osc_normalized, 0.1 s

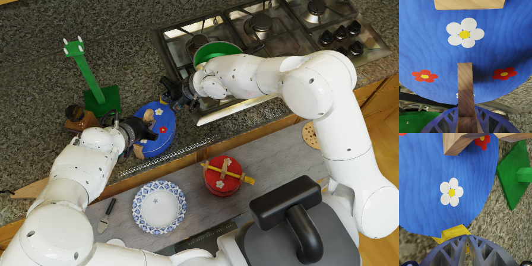R 588 51 92, 49 45 -75, 55 51 66, 0. L 525 129 100, 48 -53 -70, 75 67 0, 14. Camera 1 194 977, 42 -20 -89, -43 -90 0

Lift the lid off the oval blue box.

[0.057, -0.061, 0.075, 0.000, 0.000, 0.000, 1.00, 0.013, -0.016, 0.010, -0.031, -0.018, 0.001, 1.00]
